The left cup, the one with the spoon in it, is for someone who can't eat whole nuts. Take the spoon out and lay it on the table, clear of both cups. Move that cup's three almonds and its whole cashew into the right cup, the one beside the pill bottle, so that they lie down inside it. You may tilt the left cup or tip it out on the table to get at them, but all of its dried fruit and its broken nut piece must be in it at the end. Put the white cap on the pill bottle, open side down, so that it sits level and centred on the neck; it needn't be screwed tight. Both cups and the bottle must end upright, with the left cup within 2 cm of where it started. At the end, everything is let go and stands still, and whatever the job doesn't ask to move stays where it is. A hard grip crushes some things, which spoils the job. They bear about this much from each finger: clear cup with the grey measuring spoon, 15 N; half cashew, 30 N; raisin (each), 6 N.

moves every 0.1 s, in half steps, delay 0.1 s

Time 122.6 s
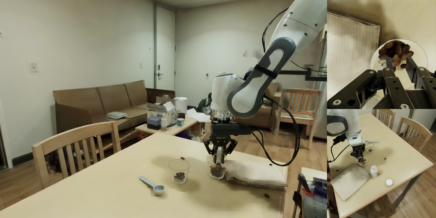C513 R556602431500600500400500498026e628457387

R497502505
R500502504
R500500504
R500500504
R500500504
R500500504
R500500504
R500500504
hold
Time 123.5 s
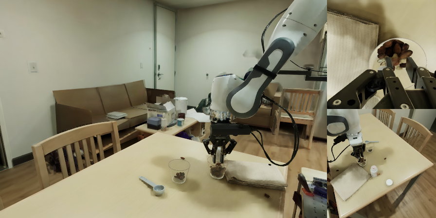C513 R555602431500600500400500498026e628457387

hold
hold
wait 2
R497470501
R496442503
R481430520500486500500
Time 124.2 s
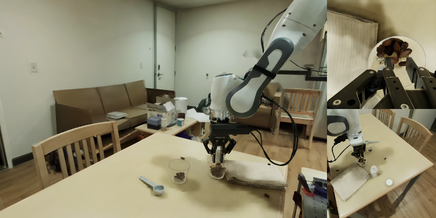C513 R555602432500600500400500498026e628457388

R472428533499472497500
R461446550499460497500
R453466561497452496500
R466486550497462496500
R461500554496460496500
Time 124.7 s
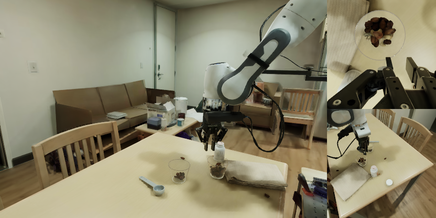C513 R547591440498600502402498481026e629457388

R455508558496456494500
R460506547496464494500
R453506553496460496500
R448504559496456496500
R459502549496462496500
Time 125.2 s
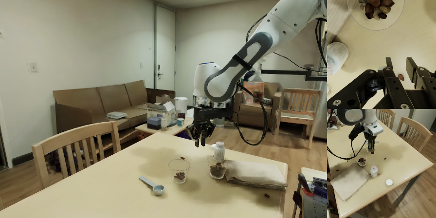C513 R539592450498600502409499459026e621460393

R453502553496460496500
R451502552494460495500
R456500543494464495500
R457502541496464496500
R460506534496464496500
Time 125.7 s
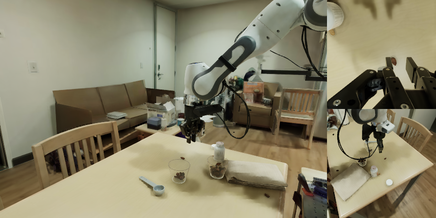C513 R531592460499600502420500439026e614465399

R466506528496466496500
R473506522496472496500
R480510517496480496500
R487512509496486496500
R491514504496490496500
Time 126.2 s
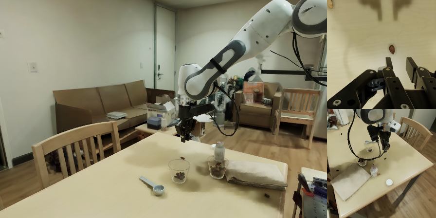C513 R525594466499600502430500428026e610469404

R493514501496490496500
R495514502497492496500
R495514502496492498500
R496508500496494498500
R496504498496494498500
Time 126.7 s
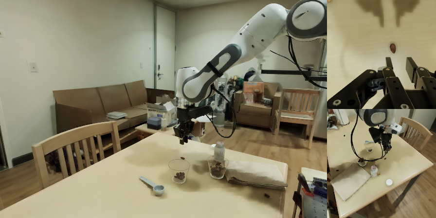C513 R524597467499600501432500426026e608472406

R497498496498494499500
R498496495498494499500
R498496495498494499500
R498496495
R498496495
R500496496
R500496496
R500496496
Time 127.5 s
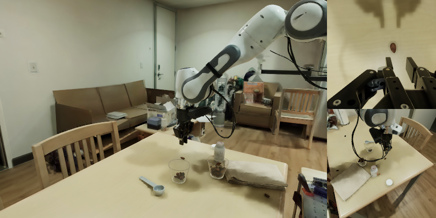C513 R523598467499600501433500426026e607472406

R500496496
R500496496
R501498494
R503498495
R503498495
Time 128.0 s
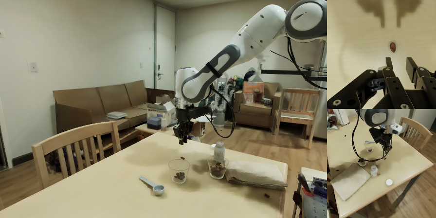C513 R523597467499600501434500425026e607472406

R502498496
R502498496
R502498496
R502500496
R502500496
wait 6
R502520496498492499500
R502542496498484499500
R502564496500482500500
R501576498499486502500
